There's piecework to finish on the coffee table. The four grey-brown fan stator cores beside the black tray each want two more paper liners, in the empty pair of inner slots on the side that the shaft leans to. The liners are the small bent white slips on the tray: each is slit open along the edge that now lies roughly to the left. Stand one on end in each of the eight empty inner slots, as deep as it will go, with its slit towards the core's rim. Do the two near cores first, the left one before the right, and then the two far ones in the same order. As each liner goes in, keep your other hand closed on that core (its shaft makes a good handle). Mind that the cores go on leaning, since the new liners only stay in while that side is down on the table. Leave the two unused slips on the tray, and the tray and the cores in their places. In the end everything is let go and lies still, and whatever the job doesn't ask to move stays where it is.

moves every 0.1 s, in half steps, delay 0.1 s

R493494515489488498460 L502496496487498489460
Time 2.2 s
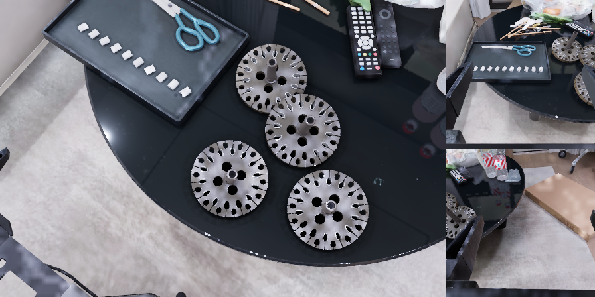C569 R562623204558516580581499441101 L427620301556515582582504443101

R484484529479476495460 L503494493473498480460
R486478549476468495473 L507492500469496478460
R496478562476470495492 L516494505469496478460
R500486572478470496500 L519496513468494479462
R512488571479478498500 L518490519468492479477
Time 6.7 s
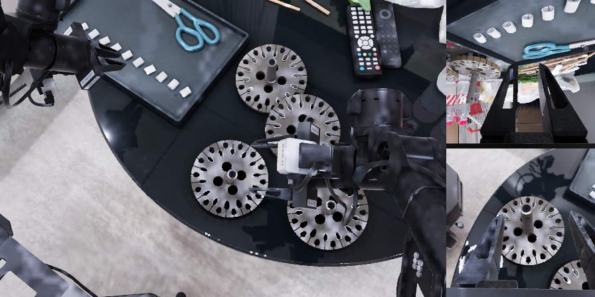C569 R510658301414548517508479598061 L455674357555576534455492589019

R495522504 L508526511489492495500
R497516502 L509524509
R496510501 L507516503
R496508501 L507512500
R496508501 L507512503
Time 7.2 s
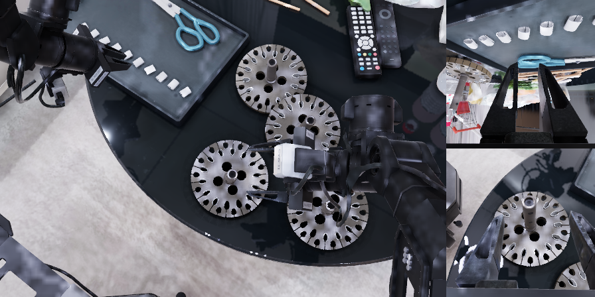C569 R509663302414548517507479598061 L456679360555577532450500587019

R497506502 L506512501
R497506502 L506512501
R497504502 L507510500
R497502502 L507510500
R497498502 L504508499
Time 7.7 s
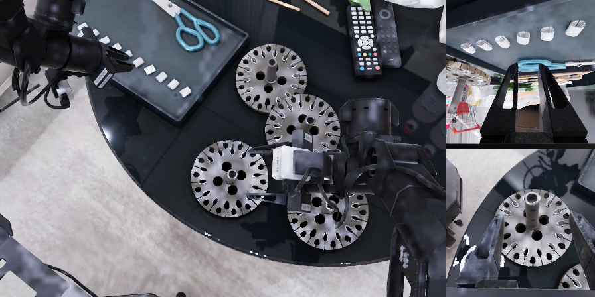C569 R509665301414548516507480598061 L457682361555577532450499586019

R497496502 L503504500
R496496501
R496496501
R498496501
hold
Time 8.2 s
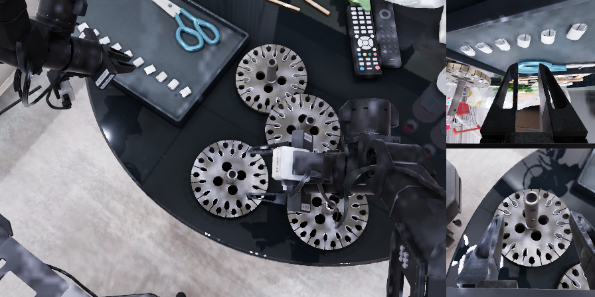C569 R509665302414548516507479598061 L457683361555577532450500587019

hold
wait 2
R490512500500500500475 L511510505
R481524501500500500475 L520518510
R474532499497500500487 L520530510
R473534497 L516536508
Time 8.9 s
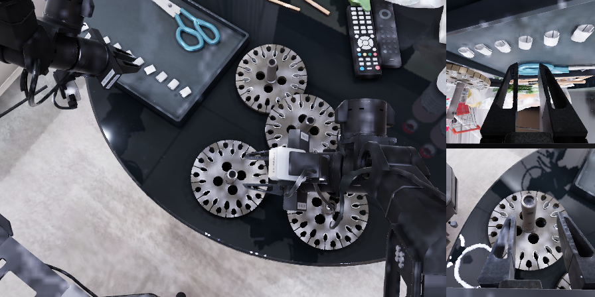C569 R507667303413547517507477597037 L460685362555577532450500587019

R479532498 L512534506
R482528498 L511530505
R483524500 L507518507
R484522499 L505514504
R487518499 L502508503
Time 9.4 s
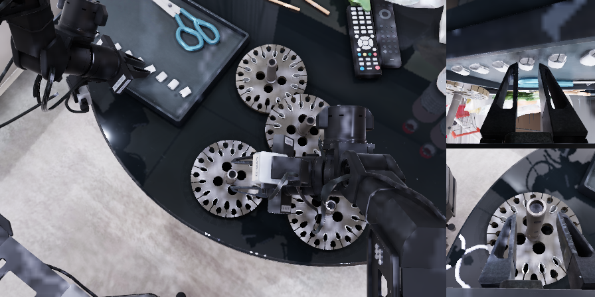C569 R502672303413547517507478597037 L462692363555577532450500587019

R490516500 L503508500
R492514499 L501504502
R492512499 L501504502
R494508499498500501472 L501502502500500500488
R498506497497500500472 L500502500498500501488
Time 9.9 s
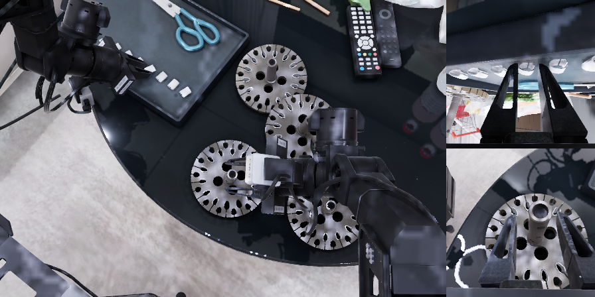C569 R500675303413547517507478597031 L463693363555577532450500587016

R499504498499500498485 L500500500498500501494
R499504498500500500493
R499504498500500500492
R499502498499500498493
L498488501
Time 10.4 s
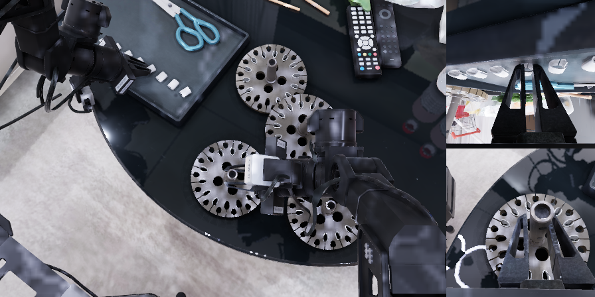C569 R500675303413547517507478597017 L463693364555577532450500587008

L500476500
L500468503
L500470503
L498478501
L500482500
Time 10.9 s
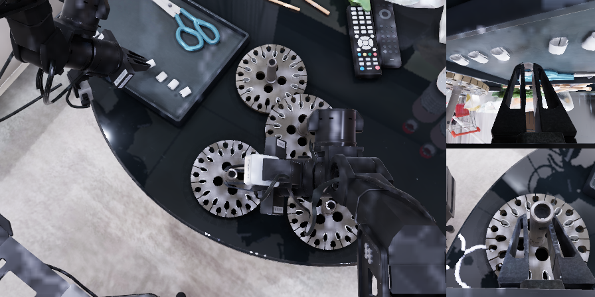C569 R500675303414547517507478597017 L464688364555577532450500587008

L500482500
L500482500
L500482500
L498486501
L498492501
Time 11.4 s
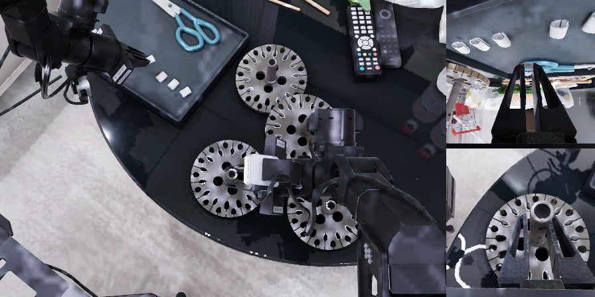C569 R500675303414547517507478597017 L464684364555577532450500587008

L498496501
hold
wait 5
L500500500528538515500
L500500500554574530500
L500500500559582534500
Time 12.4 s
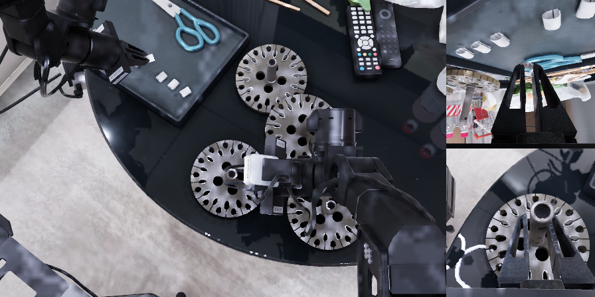C569 R500675303414548517507478597017 L464683364555577532462490592008

L500500500559582534500
L500500500561582533500
L500500500561582533500
L507500475542558524500
L514500448525532514500
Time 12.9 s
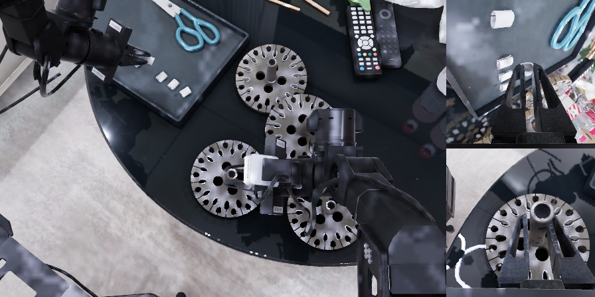C569 R500675303414548517507478597017 L464683364556577532543440567008

L518500430521528512500
L521500423521530512500
L519498427521530512500
L519498427521530512500
L517500428521528512500
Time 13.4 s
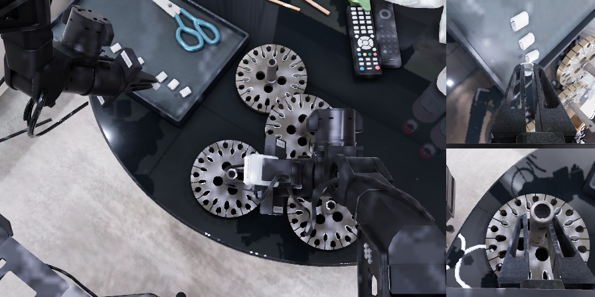C569 R500675303414548517507478597017 L468682349556575534567434535008

L517500428521528512500
L519500427521530512500
L519500427521530512500
L522504428521530515500
L522504428521530515500
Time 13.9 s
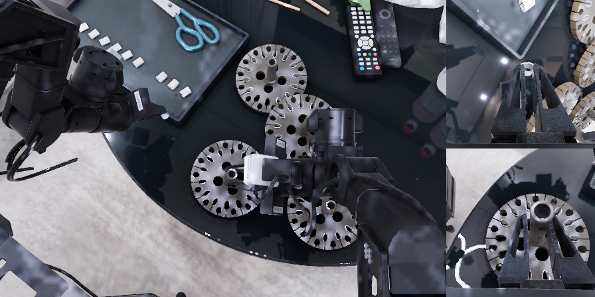C569 R500675303414548517507478597017 L473681333558574536578438502008

L526502430521530512500
L526502430522528514500
L530502432521530515500
L532500432521532515500
L533498437522530514500
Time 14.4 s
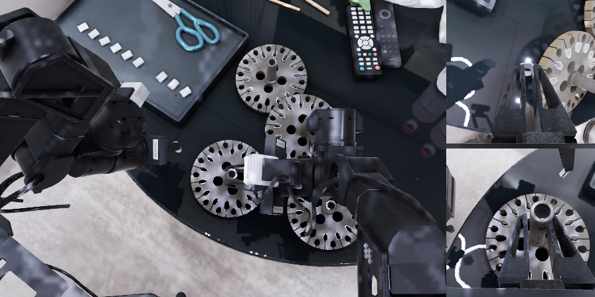C569 R500675303414548517507478597017 L480681318558573536582451470008

L536496437523530511500
L537498441523530511500
L537498446524530512500
L538496450524528512500
L539494452523528511500
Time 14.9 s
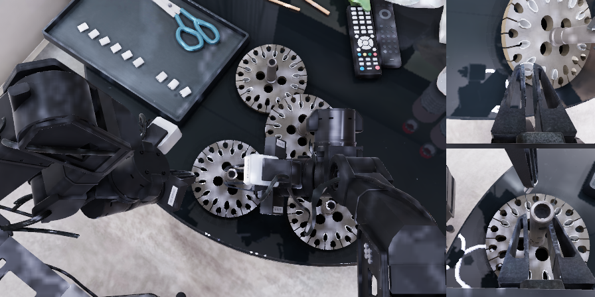C569 R500675303414548517507478597017 L487681304557573537575471441008

L536496454523530511500
L534496455523530511500
L532498459523528511500
L532498462523528511500
L531498468524526512500
